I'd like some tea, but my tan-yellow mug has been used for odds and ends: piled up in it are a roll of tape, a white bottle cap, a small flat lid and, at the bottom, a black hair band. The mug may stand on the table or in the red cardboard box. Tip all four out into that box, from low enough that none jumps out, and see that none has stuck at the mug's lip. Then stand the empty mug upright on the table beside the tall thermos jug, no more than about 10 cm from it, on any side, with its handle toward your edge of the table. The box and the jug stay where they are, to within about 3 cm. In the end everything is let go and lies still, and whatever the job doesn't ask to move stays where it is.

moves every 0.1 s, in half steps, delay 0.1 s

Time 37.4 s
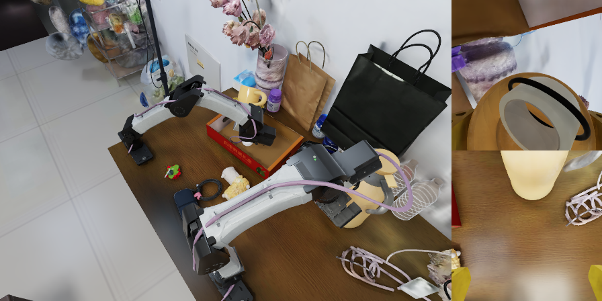C554 R561653326536589527556502417095 L521693453505510599403476508082

L504516500
L502518501
L502518501
L500516500
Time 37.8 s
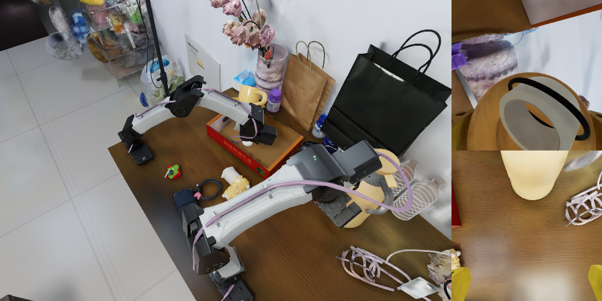C554 R561653326536589527556502417095 L522694453505510599403476508082

L500508500
hold
hold
hold
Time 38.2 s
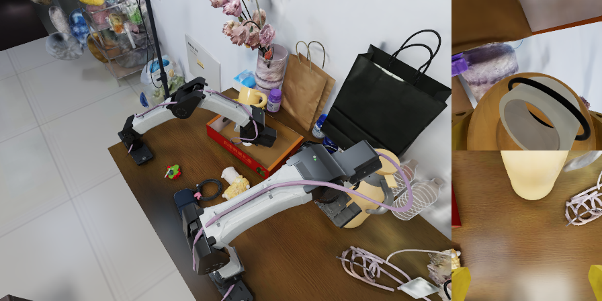C554 R561653326536589527556502417095 L522695453505510599403476507082

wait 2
L498500504499500515490
L499500506500502531490
L498502508500502545490
L498502508501502552490
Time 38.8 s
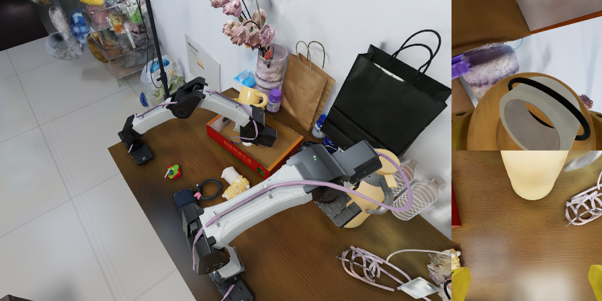C554 R561653326536589527556502417095 L522695453505510599405469508082

L497502510502502555490
L496502513501502556490
L495508515502502559490
L494508517501500561490
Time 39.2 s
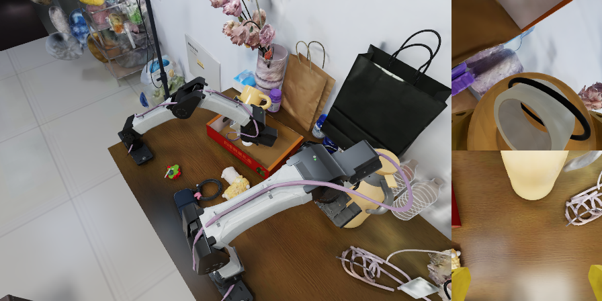C554 R561653326536589527556502417095 L522694453505510599415448509082

L516508495501504538490
L539508470498508517490
L554508449498512499490
L544508452497512496490
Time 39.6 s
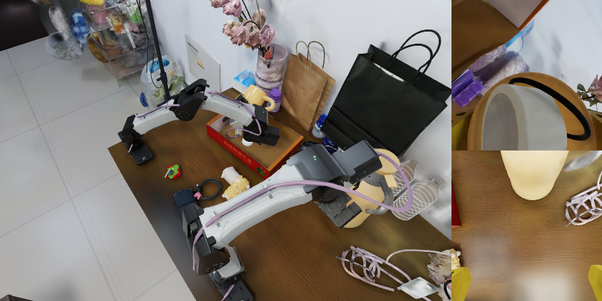C554 R561653326536589527556502417095 L526694453505510599423437510082

L503508486498504508490
L464508527500494518490
L439504559502486523490
L444488559501486516490
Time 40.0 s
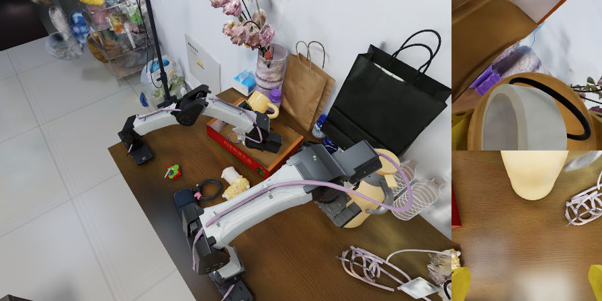C554 R561653326536589527556502417095 L527698449508510599427433513082

L485472522499494497490
L526460475496506480490
L552458445495512473490
L551470443496512476490
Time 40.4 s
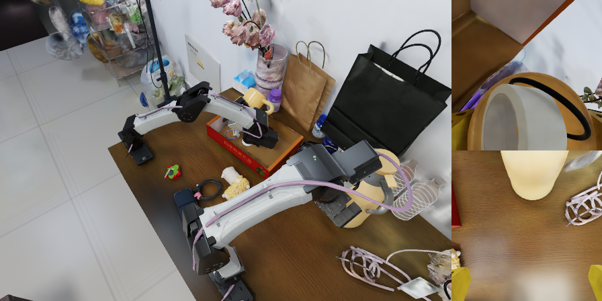C554 R561653326536589527556502417095 L525698454504510599428431510082

L519484476498506490490
L483508512500498509490
L463518533501492516490
L465498539499492511490
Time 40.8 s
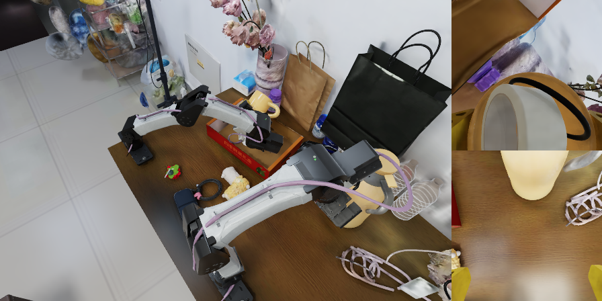C554 R561653326536589527556502417095 L528697448509510599426435514082

L471482535498492504490
L474480525499494502490
L481470520499496497490
L482468518499496497490
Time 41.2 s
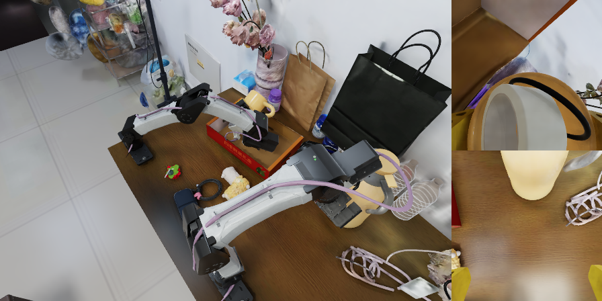C554 R561653326536589527556502417095 L525700452505510599430430511082

L479468521
L482468522499494497490
L484468519499494497490
L490468515498494463490
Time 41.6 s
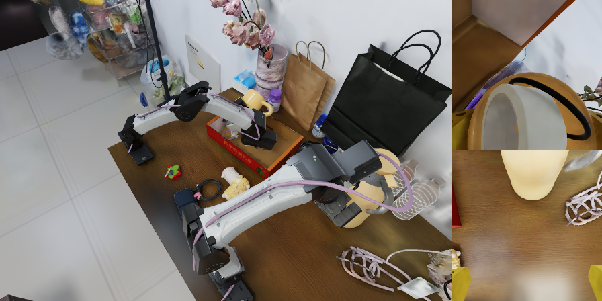C554 R561653326536589527556502417095 L522699454504510599431428510082

L493472510496492431490
L492478507495488397490
L494472508493486369490
L494472508494484354490
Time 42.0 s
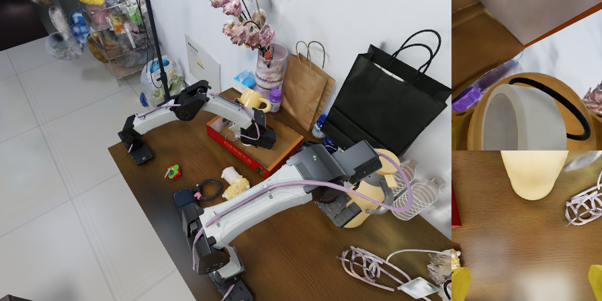C554 R561653326536589527556502417095 L522699454503510599414450508082

L494474508493484347490
L494472508492484349490
L496474507492484353490
L494474508495488393490
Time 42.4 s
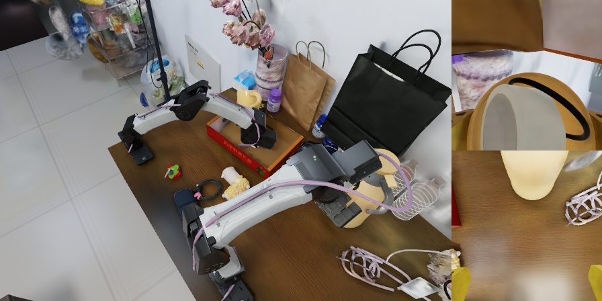C554 R561653326536589527556502417095 L522699454504510599401514502082

L494472508495492428490
L494472508497494461490
L494472508496496476490
L494472508497496483490
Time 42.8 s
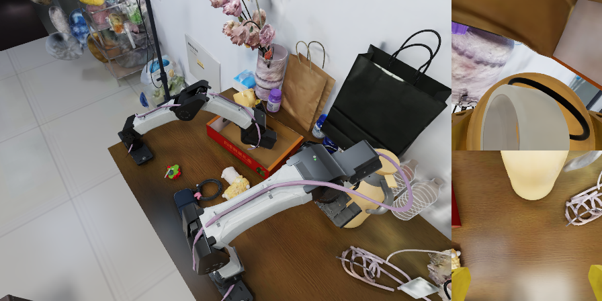C554 R561653326536589527556502417095 L522699454504510599411546499082

L494472508497498487490
L495474506498498490490
L496482504
L499494502
